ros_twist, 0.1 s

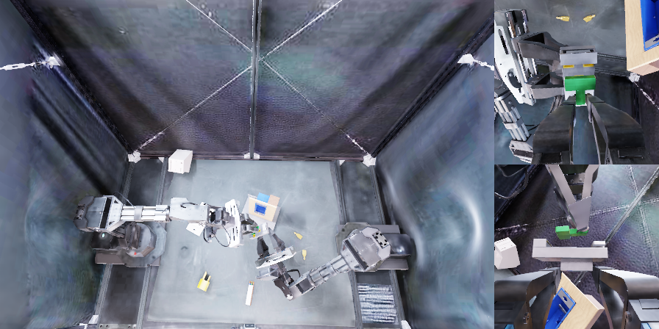R 0 -44 262, 85 44 27, 21 -77 60, 32. L 5 -11 309, 1 -67 -74, 98 15 -13, 9. Camera -219 18 1251, 44 0 -90, 2 -100 1

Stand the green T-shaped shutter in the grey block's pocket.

right_twist: {linear: {x: 0.000, y: 0.000, z: 0.000}, angular: {x: 0.00, y: 0.00, z: 0.00}}
right_gripper: {position: 0.000}
left_twist: {linear: {x: -0.001, y: -0.007, z: -0.007}, angular: {x: -0.08, y: 0.17, z: 0.21}}
left_gripper: {position: 0.000}
